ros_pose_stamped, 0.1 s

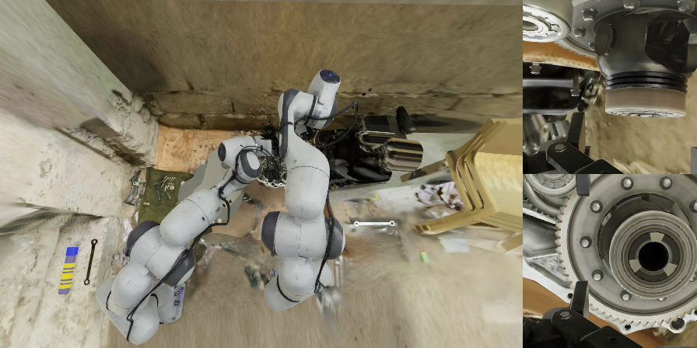R 614 -423 303, -5 13 -99, 94 34 0, 88. L 594 -365 289, 29 -80 -52, 94 34 -1, 88. Camera 180 -195 1236, 27 -4 -96, -13 -99 0
right_pose: {position: {x: 0.6140, y: -0.4231, z: 0.3035}, orientation: {x: -0.573, y: -0.817, z: -0.041, w: 0.058}}
right_gripper: {position: 0.0883}
left_pose: {position: {x: 0.5936, y: -0.3648, z: 0.2892}, orientation: {x: 0.499, y: 0.715, z: -0.282, w: 0.400}}
left_gripper: {position: 0.0884}

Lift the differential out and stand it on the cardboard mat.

right_pose: {position: {x: 0.6138, y: -0.4228, z: 0.3037}, orientation: {x: -0.573, y: -0.817, z: -0.041, w: 0.058}}
right_gripper: {position: 0.0884}
left_pose: {position: {x: 0.5924, y: -0.3630, z: 0.2877}, orientation: {x: 0.499, y: 0.717, z: -0.281, w: 0.398}}
left_gripper: {position: 0.0879}
